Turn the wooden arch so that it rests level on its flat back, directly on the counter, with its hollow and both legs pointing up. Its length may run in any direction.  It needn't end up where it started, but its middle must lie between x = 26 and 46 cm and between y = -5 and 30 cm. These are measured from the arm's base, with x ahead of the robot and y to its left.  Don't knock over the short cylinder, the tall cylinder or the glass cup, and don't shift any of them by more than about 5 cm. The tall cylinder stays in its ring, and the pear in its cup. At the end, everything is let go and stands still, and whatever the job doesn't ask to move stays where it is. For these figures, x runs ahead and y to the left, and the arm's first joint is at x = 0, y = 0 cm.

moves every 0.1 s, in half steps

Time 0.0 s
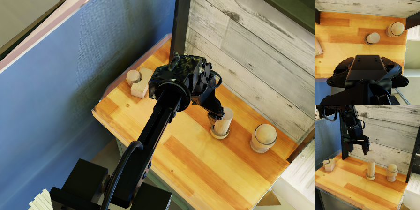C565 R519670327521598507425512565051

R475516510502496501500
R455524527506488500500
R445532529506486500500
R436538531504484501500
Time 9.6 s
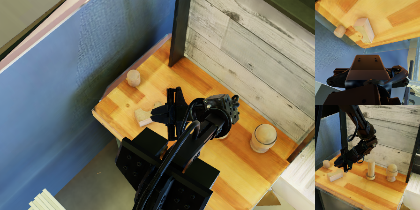C565 R497684331429566524498463593000

R496502499
R483506504496498486540
R471510509495496469540
R464510511496492462540
R454508510495488464520
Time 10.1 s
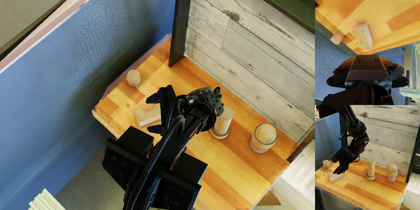C565 R495687332440577522493468594044

R460508510496488462506
R464510508496488462500
R465510507497488463500
R465510507497488463500
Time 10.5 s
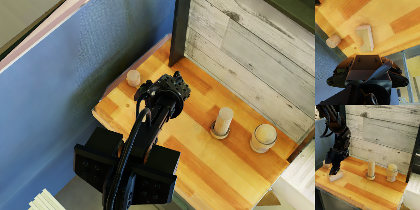C565 R490690335466593515479477595050

R466512505495490464500
R469514505495488464500
R472514505497488463500
R473516506497488463500
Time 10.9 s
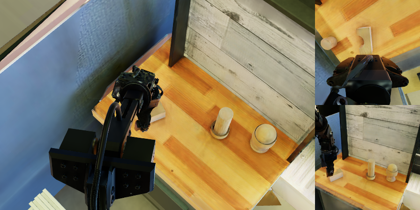C565 R487693336493599510470489595050

R478518507497488463500
R482518506498488466500
R485512503499492480500
R486514501499494489500
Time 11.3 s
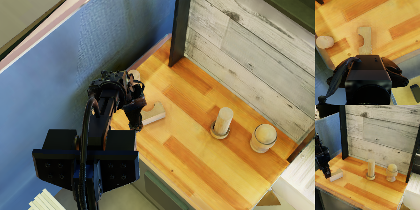C565 R486695335512599507464498593050

R493512505501494487500
R492516503499494489500
R490514505499496489500
R492514506501494487500
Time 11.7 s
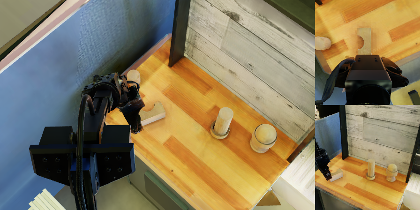C565 R486698336521598506462502593050

R493510505501494493500
R492504503
R493500505
R493498505
R493498505
R493500505
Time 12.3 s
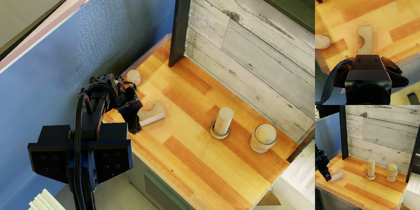C565 R486699336523597506461503592050

R495500503
hold
hold
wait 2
R509508502
